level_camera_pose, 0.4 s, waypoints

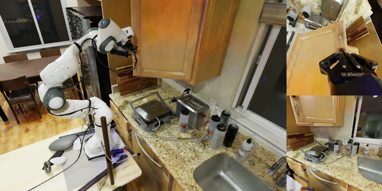R -61 389 1163, 42 66 63, -84 0 55, 0. Camera 1085, 0 54 84, 100 0 0
R485597541542566563416500555000

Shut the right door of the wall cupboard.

R492597558544565562419500558000
